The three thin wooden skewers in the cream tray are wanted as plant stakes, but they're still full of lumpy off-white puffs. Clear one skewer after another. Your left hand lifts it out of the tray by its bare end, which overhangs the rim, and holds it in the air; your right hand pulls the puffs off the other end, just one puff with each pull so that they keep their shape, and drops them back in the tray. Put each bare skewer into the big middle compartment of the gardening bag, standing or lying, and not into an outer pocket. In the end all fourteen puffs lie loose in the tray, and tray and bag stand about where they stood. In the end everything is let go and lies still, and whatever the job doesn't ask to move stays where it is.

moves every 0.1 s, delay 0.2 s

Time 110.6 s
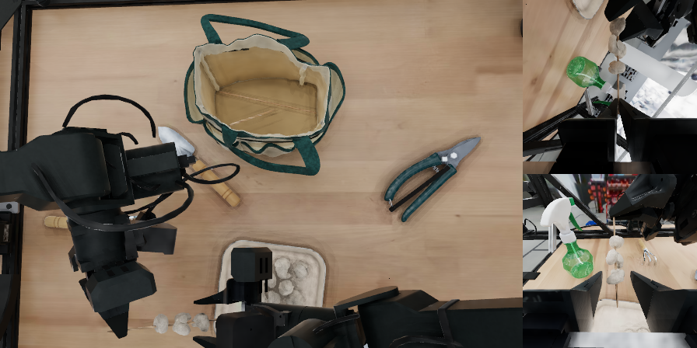C582 R468659222409541500500500600040 L449643219513530406554418481002

R501501499501499500494
R502501499502499501494
R503501499502499500488
R501501500501500500488
R500500501500500500488
R500500500500500500488
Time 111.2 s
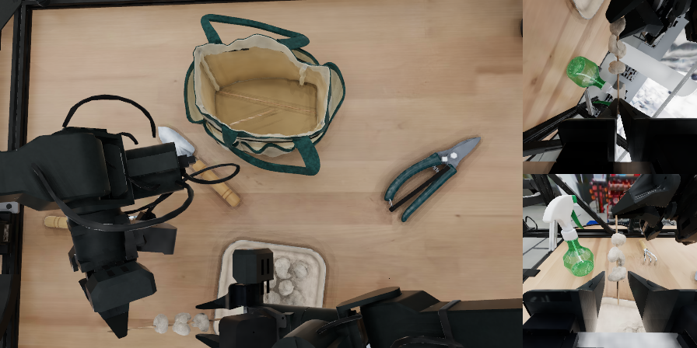C582 R468660221409540500499498600029 L449643219513530406554418481002

R501501500500500500488
R502501500500500500489
R507505500500500500491
R511508500500500500494
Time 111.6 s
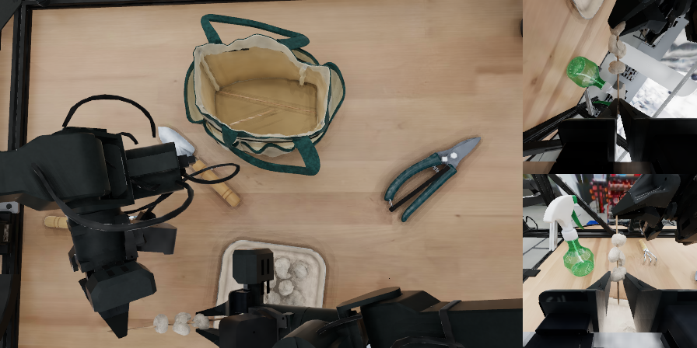C582 R469660221408540500499498600016 L449643219513530406554418481002

R513509500500500500494
R512509500500500500504
R512508500
R511508500
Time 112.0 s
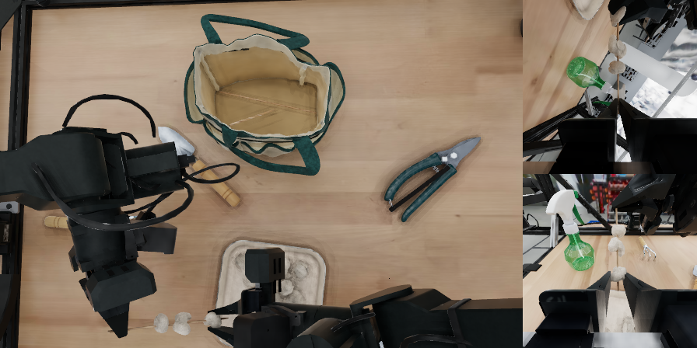C582 R472662221408540500499498600016 L449643219513530406554418481002

R509508500
R508506500
R508506500
R507506500
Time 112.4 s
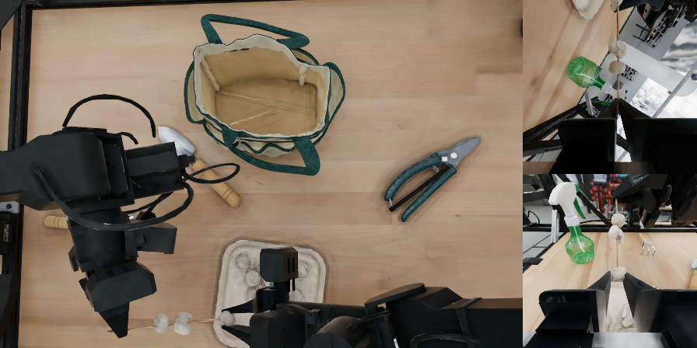C582 R476665221408540500499498600016 L449643219513530406554418481002

R504503501
R503503500
R503504499
R503505499
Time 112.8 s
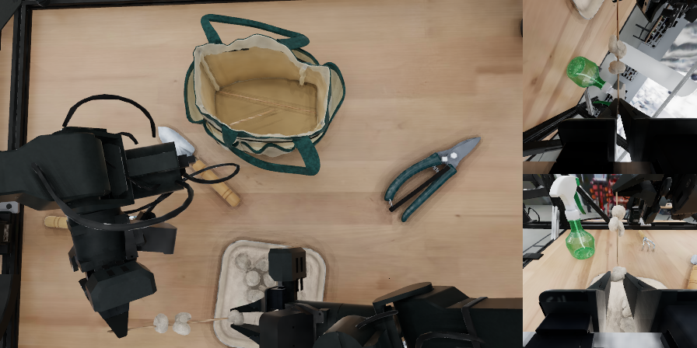C582 R479667221408540500499498600016 L449643219513530406555418482002

R502506499
R502505499
R502504499
R503505499
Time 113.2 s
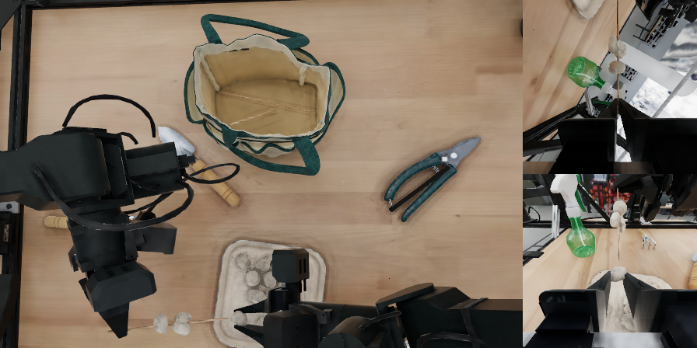C582 R480668221408540499499498600016 L449643219513530406555418482002

R503505499
R502505500
R502505500
R502504499
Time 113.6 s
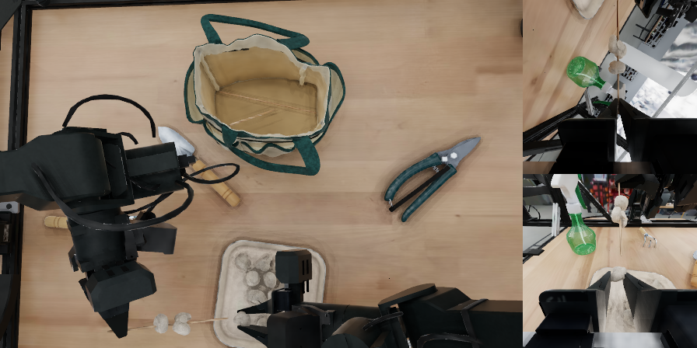C582 R481670220408540499499498600016 L449643219513530406555418482002

R502505499
R502504499
R502504500
R501502500
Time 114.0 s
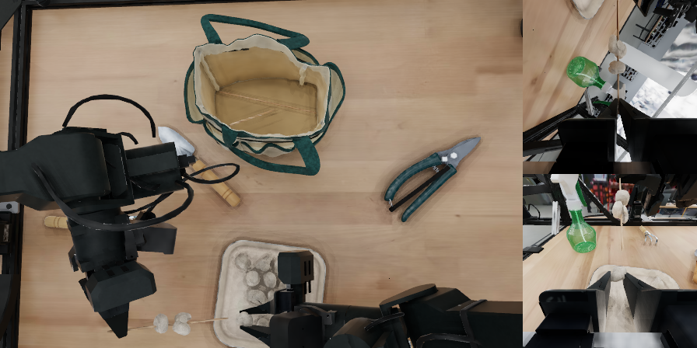C582 R481671220408540499499498600016 L449643219513530406555418482002

hold
hold
R500499500499501499525
R500497500498501499525
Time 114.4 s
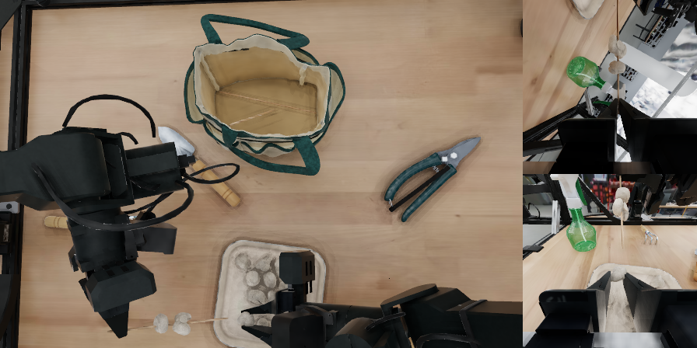C582 R482672220408540499499498600016 L449643219513530406555418482002

R491485502499501499518
R482472504
R473469504
R470476502
